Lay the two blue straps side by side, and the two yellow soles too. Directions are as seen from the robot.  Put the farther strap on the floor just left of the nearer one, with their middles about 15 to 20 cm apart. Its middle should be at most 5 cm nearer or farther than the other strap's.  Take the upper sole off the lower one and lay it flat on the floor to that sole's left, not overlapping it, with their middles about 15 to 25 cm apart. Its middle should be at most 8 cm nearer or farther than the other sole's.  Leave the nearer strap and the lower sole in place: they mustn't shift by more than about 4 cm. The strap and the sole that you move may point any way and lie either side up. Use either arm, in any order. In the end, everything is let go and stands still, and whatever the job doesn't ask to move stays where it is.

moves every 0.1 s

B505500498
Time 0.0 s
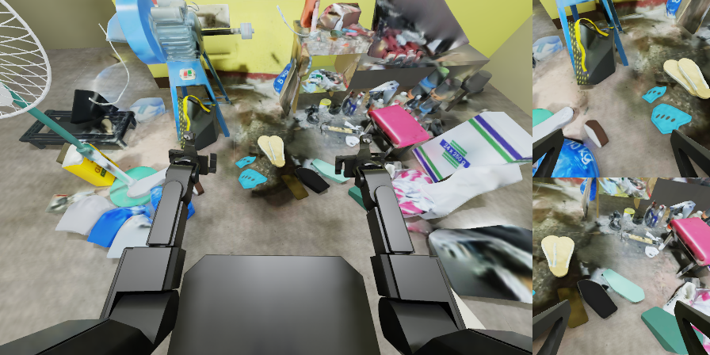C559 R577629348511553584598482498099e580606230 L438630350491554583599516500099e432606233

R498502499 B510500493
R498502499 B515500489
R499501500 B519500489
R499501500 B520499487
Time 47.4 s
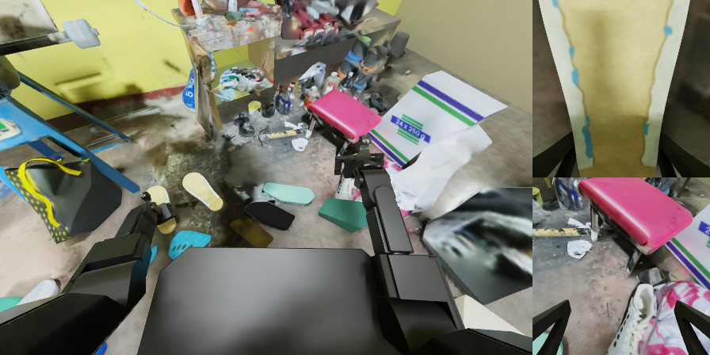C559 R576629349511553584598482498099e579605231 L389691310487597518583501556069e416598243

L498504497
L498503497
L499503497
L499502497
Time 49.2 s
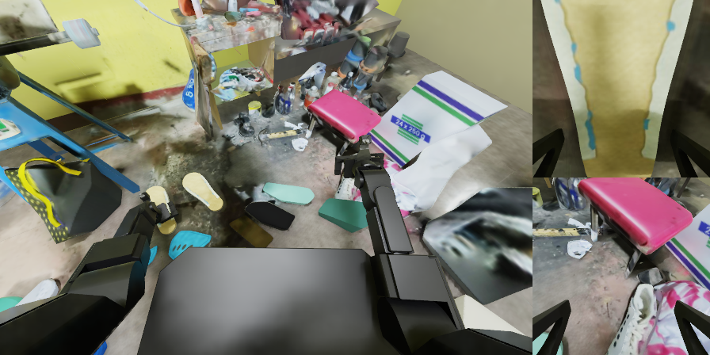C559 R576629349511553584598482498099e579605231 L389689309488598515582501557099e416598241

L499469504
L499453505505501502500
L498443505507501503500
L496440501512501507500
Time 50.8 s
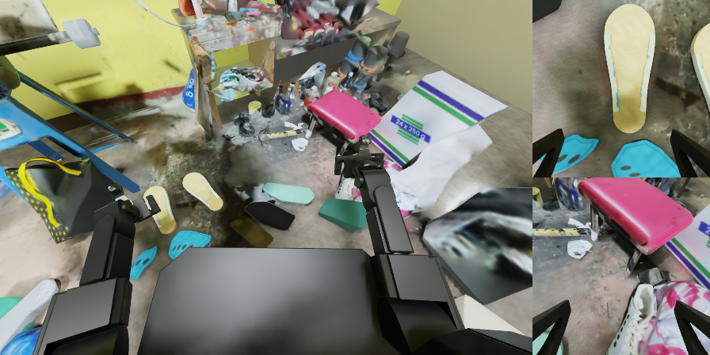C559 R576629349511553584598482498099e579605231 L387657304478593531582501557099e416600216

hold
hold
hold
hold
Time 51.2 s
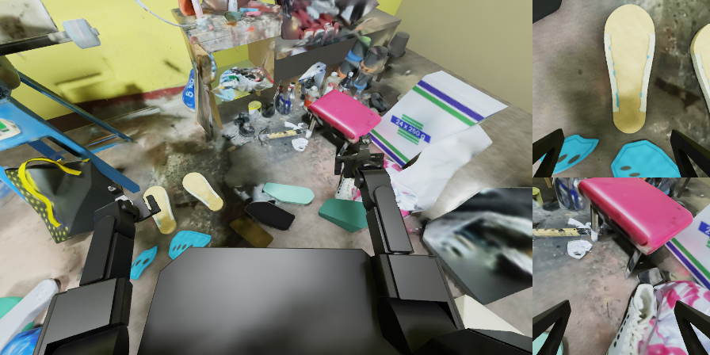C559 R576629349511553584598482498099e579605231 L387657304478593531582501557099e417600216

hold
hold
hold
hold
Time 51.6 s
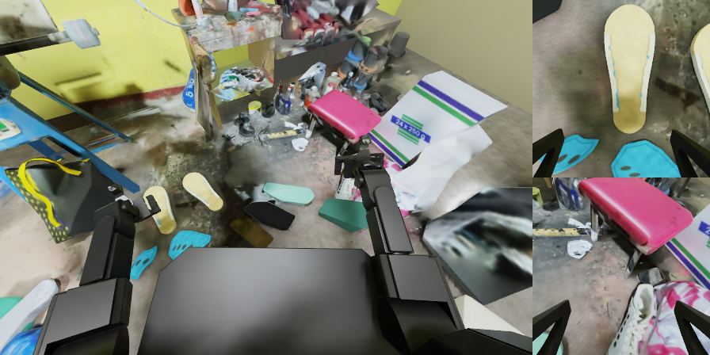C559 R576629349511553584598482498099e579605231 L387657304478593531582501557099e417600216

hold
hold
hold
hold
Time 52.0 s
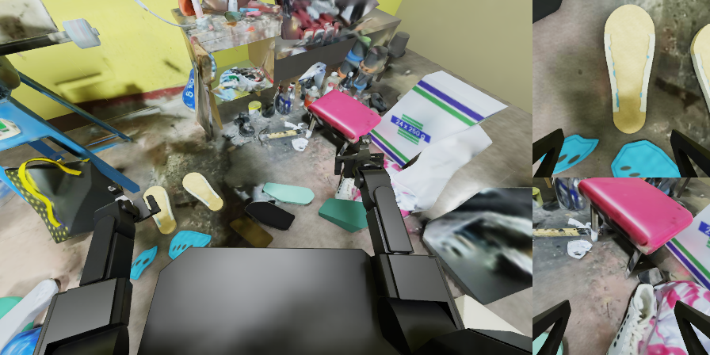C559 R576629349511553584598482498099e579605231 L387657304478593531582501557099e417600216

done
